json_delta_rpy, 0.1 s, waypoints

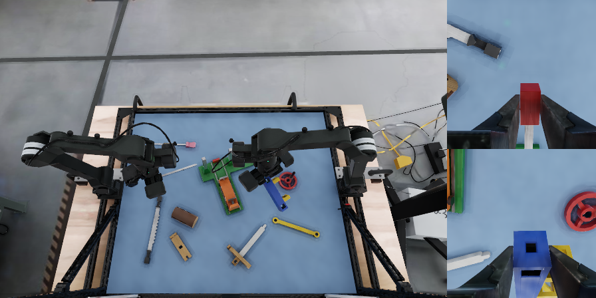R -5 -129 145, -11 -10 -99, 55 -84 2, 26. L 14 264 115, 0 -1 -100, 94 33 0, 15. Camera -301 10 1031, 42 1 -91, 0 -100 -1

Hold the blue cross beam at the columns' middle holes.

{"right": {"position": {"x": 6.6, "y": 8.3, "z": 6.2}, "rotation": {"roll": 1.1, "pitch": 0.6, "yaw": -5.7}, "grip": 0.00}, "left": {"position": {"x": 0.2, "y": 0.1, "z": 0.4}, "rotation": {"roll": 0.1, "pitch": 0.1, "yaw": 0.7}, "grip": 0.00}}
